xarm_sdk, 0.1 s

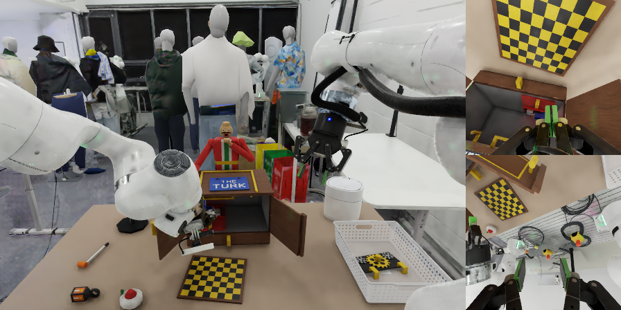R 369 -215 324, -35 35 -87, -52 -84 -13, 55. L 432 88 133, 56 -4 -83, -21 96 -19, 0. Camera -309 -22 623, 94 0 -33, 0 -100 -1
right.set_servo_cartesian([369.4, -215.2, 324.2, -171.5, 28.5, -27.8])
right.set_gripper_position(565)
left.set_servo_cartesian([432.4, 87.8, 133.1, -167.3, 31.8, -160.8])
left.set_gripper_position(5)

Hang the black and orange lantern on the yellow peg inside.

right.set_servo_cartesian([369.1, -215.3, 324.3, -171.5, 28.6, -27.9])
right.set_gripper_position(566)
left.set_servo_cartesian([395.0, 118.6, 155.5, -159.1, 23.7, -149.0])
left.set_gripper_position(414)
